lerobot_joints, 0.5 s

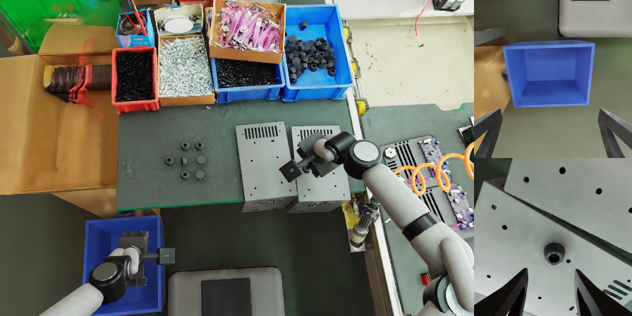R joints -89 57 -82 -92 4 -5 -75, 489 -232 62, -1 0 -100, 87 49 -1, 41. L joints -72 92 -98 -141 -3 38 -49, 274 242 -63, -1 -2 -100, -100 1 1, 89. Torso joints 400. Base. Camera 228 24 907, 32 -6 -94, -5 -100 5
{"right_j1.pos": -88.8, "right_j2.pos": 57.2, "right_j3.pos": -82.1, "right_j4.pos": -91.6, "right_j5.pos": 3.9, "right_j6.pos": -5.1, "right_j7.pos": -75.4, "right_grip.pos": 45, "left_j1.pos": -72.4, "left_j2.pos": 91.5, "left_j3.pos": -98.0, "left_j4.pos": -140.8, "left_j5.pos": -3.2, "left_j6.pos": 37.7, "left_j7.pos": -48.7, "left_grip.pos": 99, "t1.pos": 400.0, "forward.pos": 0.0, "left.pos": 0.0, "turn_left.pos": 0.0}

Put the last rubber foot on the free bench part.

{"right_j1.pos": -86.3, "right_j2.pos": 56.0, "right_j3.pos": -83.4, "right_j4.pos": -91.2, "right_j5.pos": 2.0, "right_j6.pos": -4.7, "right_j7.pos": -72.1, "right_grip.pos": 47, "left_j1.pos": -72.4, "left_j2.pos": 91.5, "left_j3.pos": -98.0, "left_j4.pos": -140.8, "left_j5.pos": -3.2, "left_j6.pos": 37.7, "left_j7.pos": -48.7, "left_grip.pos": 99, "t1.pos": 400.0, "forward.pos": 0.0, "left.pos": 0.0, "turn_left.pos": 0.0}
